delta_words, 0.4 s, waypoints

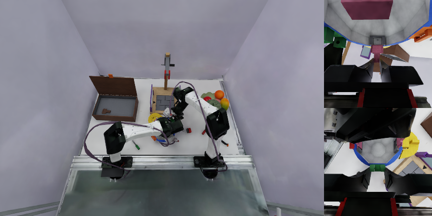R 90 842 390, -48 78 -40, -64 -1 77, 44. L -20 826 367, -16 82 55, -75 27 -61, 19. Camera 973, 1 87 50, 100 -2 0

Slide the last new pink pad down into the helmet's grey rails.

R tipaway 0 close 44 L down 6 tipleft 1 close 19
